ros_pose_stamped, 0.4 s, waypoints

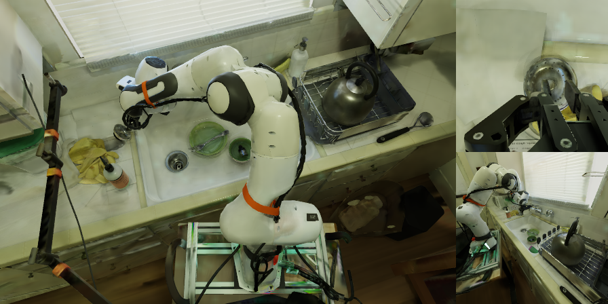R 452 509 71, -16 49 -86, -94 -33 -1, 24. Camera -174 107 1075, 45 0 -89, 0 -100 0
pose: {position: {x: 0.4524, y: 0.5091, z: 0.0709}, orientation: {x: -0.786, y: 0.557, z: 0.215, w: 0.160}}
gripper: {position: 0.0244}

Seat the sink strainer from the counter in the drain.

pose: {position: {x: 0.4534, y: 0.5190, z: 0.0680}, orientation: {x: -0.780, y: 0.556, z: 0.233, w: 0.168}}
gripper: {position: 0.0250}
